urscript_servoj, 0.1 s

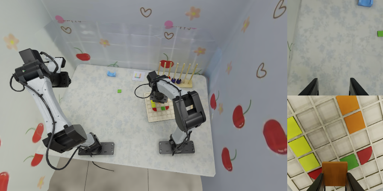R joints 22 93 61 -55 9 36, 274 -147 71, 10 -12 -99, -26 -96 9, 24. L joints 30 78 101 -85 14 26, 260 331 325, 51 1 -86, 1 -100 -1, 34. Camera -168 -46 914, 50 0 -87, -1 -100 -1
servoj([0.3790, 1.6266, 1.0634, -0.9616, 0.1487, 0.6314]) # right
rq_move(193) # right
servoj([0.5155, 1.3548, 1.7560, -1.4897, 0.2429, 0.4491]) # left
rq_move(166) # left

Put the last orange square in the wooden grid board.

servoj([0.2351, 1.5815, 1.0085, -0.8967, 0.1067, 0.2810]) # right
rq_move(209) # right
rq_move(170) # left
